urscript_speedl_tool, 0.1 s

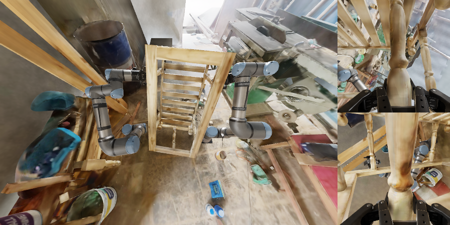R 332 515 533, -95 22 -20, 29 81 -51, 44. L -112 501 599, 94 25 24, 10 -87 48, 43. Camera 1390, -1 87 49, 100 1 0

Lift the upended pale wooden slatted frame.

speedl(in_tool([-0.008, 0.005, 0.004, 0.00, 0.00, 0.00]), a=5) # right
rq_move(156) # right
speedl(in_tool([-0.008, -0.005, 0.001, 0.00, 0.00, 0.00]), a=5) # left
rq_move(168) # left
